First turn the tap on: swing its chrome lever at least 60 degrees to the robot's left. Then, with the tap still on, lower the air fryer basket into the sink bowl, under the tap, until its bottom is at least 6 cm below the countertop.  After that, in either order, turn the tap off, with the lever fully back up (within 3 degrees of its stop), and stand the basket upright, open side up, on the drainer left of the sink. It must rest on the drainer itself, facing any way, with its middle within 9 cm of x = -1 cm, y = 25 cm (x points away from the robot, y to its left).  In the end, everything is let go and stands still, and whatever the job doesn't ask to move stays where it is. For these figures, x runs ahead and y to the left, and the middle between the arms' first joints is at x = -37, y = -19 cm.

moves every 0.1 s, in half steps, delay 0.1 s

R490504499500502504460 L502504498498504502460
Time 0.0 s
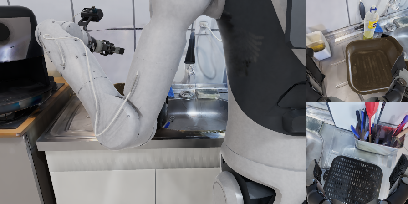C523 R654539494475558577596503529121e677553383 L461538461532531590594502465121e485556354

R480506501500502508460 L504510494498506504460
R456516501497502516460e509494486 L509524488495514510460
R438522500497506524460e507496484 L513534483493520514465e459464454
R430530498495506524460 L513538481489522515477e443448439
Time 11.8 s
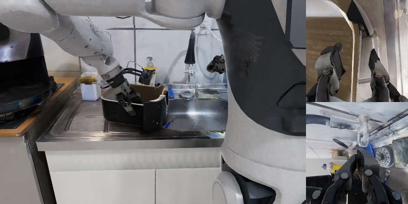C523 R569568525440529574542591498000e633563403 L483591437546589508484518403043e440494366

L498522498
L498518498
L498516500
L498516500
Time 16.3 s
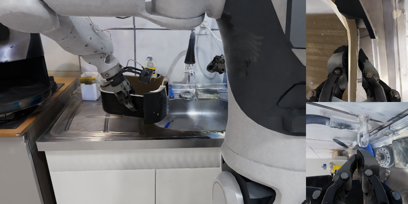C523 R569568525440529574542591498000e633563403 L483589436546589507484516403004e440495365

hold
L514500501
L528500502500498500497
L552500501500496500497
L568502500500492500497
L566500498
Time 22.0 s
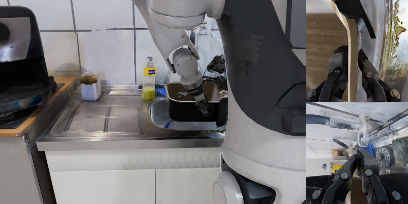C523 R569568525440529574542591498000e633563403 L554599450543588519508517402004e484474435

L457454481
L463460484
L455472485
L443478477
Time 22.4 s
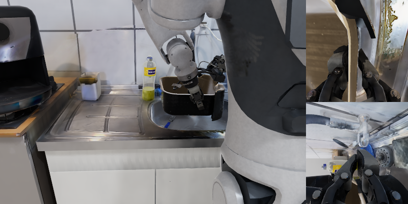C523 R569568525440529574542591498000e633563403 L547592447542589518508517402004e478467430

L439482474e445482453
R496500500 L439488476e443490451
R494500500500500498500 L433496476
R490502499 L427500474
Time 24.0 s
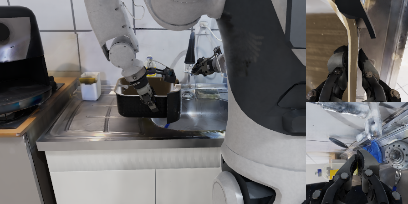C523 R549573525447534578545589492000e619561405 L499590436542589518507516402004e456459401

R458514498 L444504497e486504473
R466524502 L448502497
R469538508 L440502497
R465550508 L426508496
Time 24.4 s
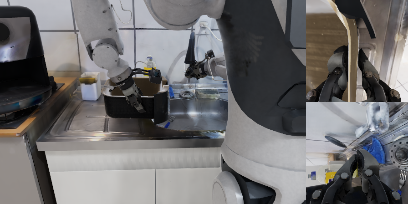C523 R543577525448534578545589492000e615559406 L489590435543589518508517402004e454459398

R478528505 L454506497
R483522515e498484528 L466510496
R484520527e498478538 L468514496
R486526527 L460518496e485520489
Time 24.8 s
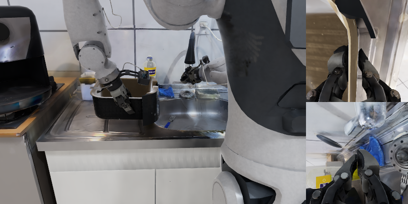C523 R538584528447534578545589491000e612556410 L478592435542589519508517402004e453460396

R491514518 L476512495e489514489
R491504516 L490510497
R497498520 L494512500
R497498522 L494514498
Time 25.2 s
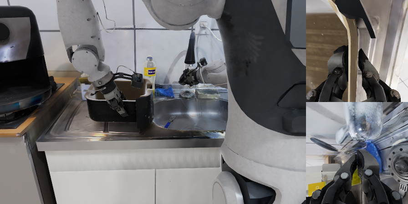C523 R537587532447535578545589491000e611552415 L475594435542589518508517402004e451463395

R497498518e503482524 L496512498
R497498514e505484522 L498508500
R499500514 L498508500
R501502514 L498508500
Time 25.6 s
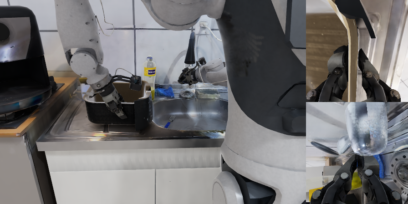C523 R536586535447534578545589491000e611550419 L474596435541589518508517402004e450464395

R499500514 L498508498
R497498510 L500506498
R498496506 L502504498
hold
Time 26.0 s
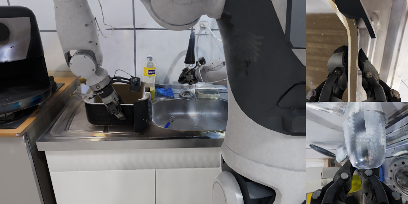C523 R537587537448535578545589491000e610547421 L473597434542589518508516402004e450466396

hold
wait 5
R498492500 L500504500
R498484498502498502500 L500506500
R498474498504496502500 L500506500
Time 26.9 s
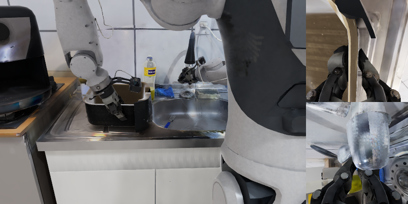C523 R536585537447534578545589492000e610547421 L474598434542589518509516402004e449466396

R502478498502496502500 L498506502
R502486500 L498506500
R500484500502498502500 L498504498
R500482500 L496502498
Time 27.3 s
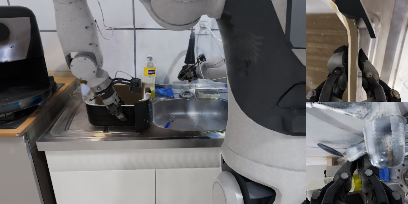C523 R536582537445532577544590493000e612548421 L474598435542589519509517402004e449467396

R500480500504498502500e518502507 L496502496
R500484500e518500507 L496502496
R502486502 L496502496
R502484502504498500500 L496502496
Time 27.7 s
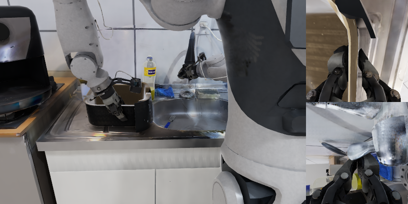C523 R536580536444531577543590494000e613549421 L474598435542589519509517402004e449467396

R502480502 L496502498
R502484502 L496502498
R500490502 L496502498
L498502498
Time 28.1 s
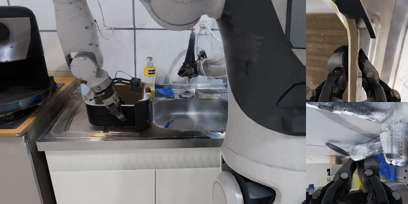C523 R536577537443530577542591496000e614549421 L474598435542589519509517402004e449467396

L498502498
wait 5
R502496500500496500500 L498502498500500500540
R504492500 L498502498500500500540
R508490500502496502500 L502500498500498498540
R508490500 L504500498500498498522
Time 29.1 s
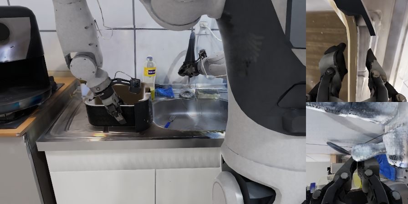C523 R536576537441529575542591497000e615549422 L473599435541589519508517402039e449467396

R508492500502496500500 L504500498500500498509
R508494500500496500500 L504498500
R508496500
R508494500500498500500
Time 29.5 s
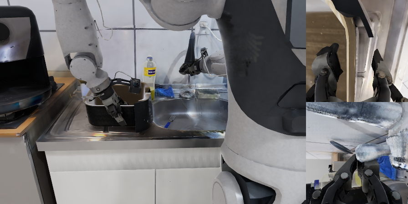C523 R537574537439528574542591499000e617549422 L473599435542589519509517402053e449467395

R510494501
R512496503500498502500
R514498503
R516500503
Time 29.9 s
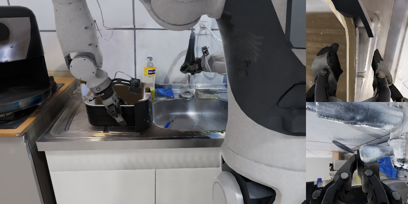C523 R538572537437528573541591500000e619550422 L473599435542589519509517402053e449467395

R518500501
R514504501
R514504501
R514504501
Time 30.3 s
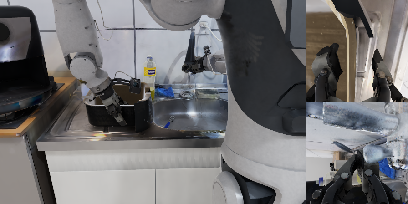C523 R540571537437527573541591501000e620550422 L474599435542589519509517402053e449467395

R518504503
R518506505
R522506505
R500500500500500500500
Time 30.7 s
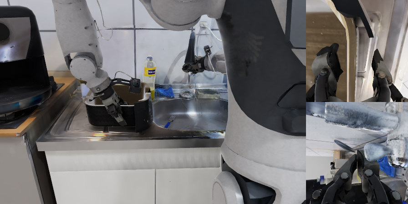C523 R540571536436527572540592501000e621551422 L474599435542589519509517402053e449467395

R500500500
hold
hold
R502504500
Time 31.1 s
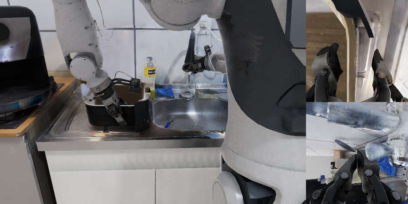C523 R540570536436527572540592501000e622551421 L474599435542589519509517402053e449466395

R502504500
R501500486500500500540 L494488498502500500500
R500496472500500500540 L488476495504500498500
R508494458500500500534 L477456491508502498500
R515494449498500500514 L469440488512502499500
R514498463 L475456491510500501500
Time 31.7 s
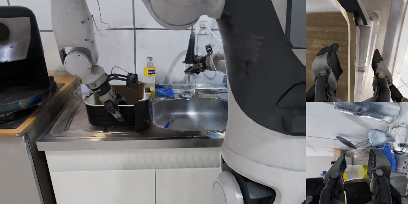C523 R542569531437527572540592501039e624554417 L471592434544587523508521403053e451462394

R533500480 L485458489510500499500
R559502487500502498500 L493450486512502497500
R571504492 L489448485512500499500
R565504492498502498500 L493462490510500499500
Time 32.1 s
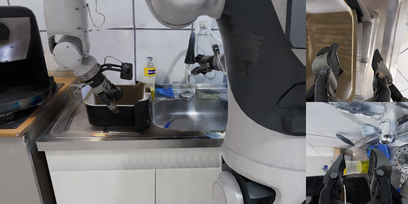C523 R550568527438528573541591500041e630558413 L469582432546584530508529405053e454454391

R558502493 L496476492506500498500
R552500495498502500500 L496484494504500500500
R542504496 L498486496
R530504496 L498490496502500500500
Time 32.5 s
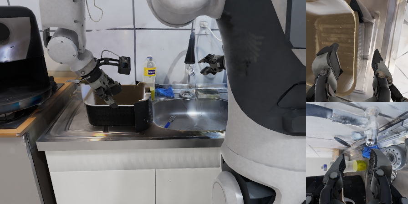C523 R561568526439529574542591499041e637560410 L468577431547582533508533406053e456450388

R524502495500500498500e507506488 L498494498e499498490
R520500495e505506488
R514500497
R510502497
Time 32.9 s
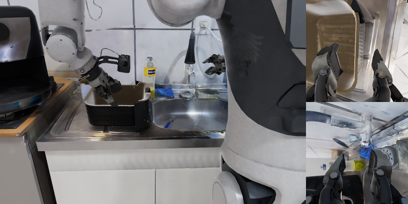C523 R566568526440529574542591499041e640561408 L468576430547582534508534406054e456449387

R510502497498500500500
R510502497
R510502497
R510502497
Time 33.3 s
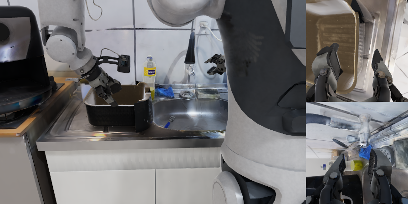C523 R568568525440530574543590498041e641561407 L468576430547582534508534406054e456449387

R504502496
hold
R498502496
R498502496
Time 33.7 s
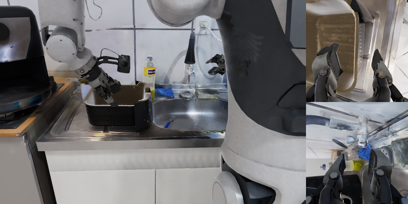C523 R570568525440530574543590498041e642561407 L468576430547582534508534406054e456449387

hold
hold
hold
hold
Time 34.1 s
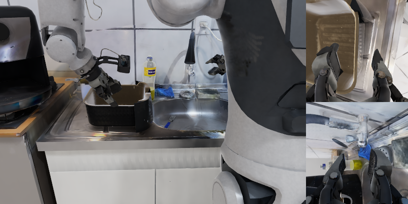C523 R569568525440530574543590498041e642561407 L468576430547582534508534406054e456449387

hold
hold
hold
hold
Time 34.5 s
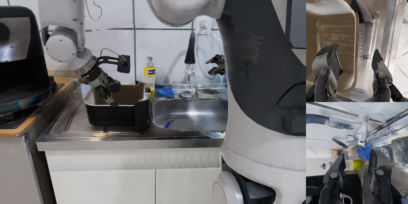C523 R569568525440530574543590498041e642561407 L468576430547582534508534406054e456449387

hold
hold
hold
hold
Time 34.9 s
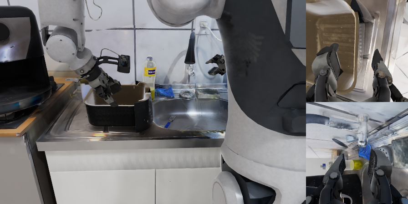C523 R569568525440530574543590498041e642561407 L468576430547582534508534406054e456449387

done
